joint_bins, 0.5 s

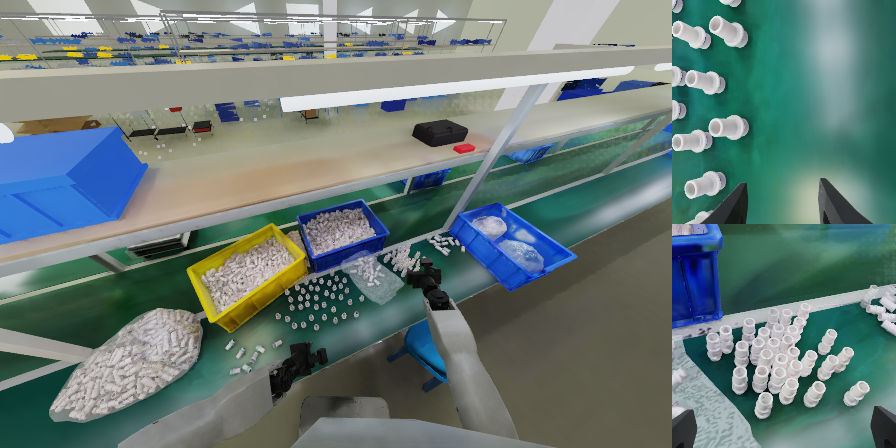R joints 8 -10 -1 91 -1 -20 -1, 600 -312 228, 89 -9 -44, -1 -99 16, 89. L joints -4 51 -58 -102 -6 24 -1, 313 155 90, 51 -34 -79, -86 -27 -44, 36. Torso joints -38. Base. Camera 157 61 980, 69 0 -72, 1 -100 1

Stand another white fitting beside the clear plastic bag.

128 128 128 128 128 128 128 252 142 154 103 115 88 155 164 103 128 128 128 128
